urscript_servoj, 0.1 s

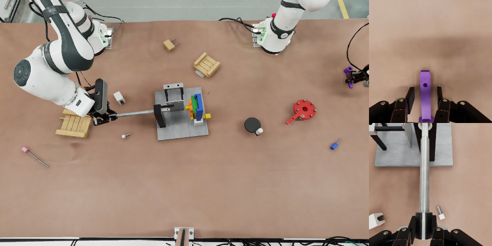R joints 11 9 8 -126 26 136 -97, 514 -291 176, -4 33 -94, 99 12 0, 26. L joints -75 -30 130 -137 54 138 17, 259 901 17, -17 1 -98, -8 -100 0, 38. Camera 827 30 932, -34 -2 -94, 0 100 -2
servoj([0.1900, 0.1571, 0.1339, -2.2003, 0.4523, 2.3774, -1.6875]) # right
rq_move(179) # right
servoj([-1.3045, -0.5213, 2.2667, -2.3834, 0.9374, 2.4169, 0.2885]) # left
rq_move(145) # left

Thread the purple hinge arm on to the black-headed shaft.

rq_move(255) # right
servoj([-1.3022, -0.5229, 2.2661, -2.3830, 0.9370, 2.4181, 0.2886]) # left
rq_move(157) # left
